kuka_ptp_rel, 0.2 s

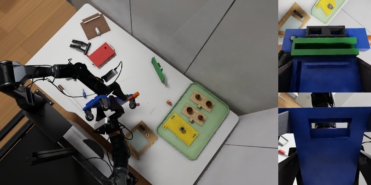R joints 37 72 -23 -31 -43 -23, 225 -30 295, 51 86 -8, 66 -33 68, 91. L joints -34 100 -60 -84 46 -17, 263 -57 245, 3 -90 -43, 67 -30 68, 91. Camera 204 -239 1191, 16 14 -98, 64 -77 0

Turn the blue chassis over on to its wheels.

R: PTP_REL {A1 0.15, A2 -0.03, A3 -0.11, A4 0.12, A5 -0.88, A6 -0.81}
R: GRIP(99.8)
L: PTP_REL {A1 -0.09, A2 -0.08, A3 0.18, A4 0.50, A5 -0.37, A6 -0.65}
L: GRIP(50.1)
